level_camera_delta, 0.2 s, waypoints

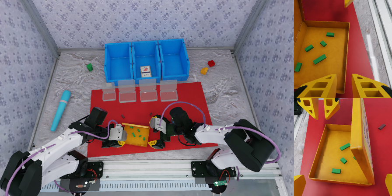R 14 888 327, -86 50 6, 5 -2 100, 94. L -120 889 289, 72 69 -3, -7 3 -100, 18. Camera 950, -1 86 50, 100 1 0

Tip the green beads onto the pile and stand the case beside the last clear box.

R483461509508498511499 L505495497495509490501
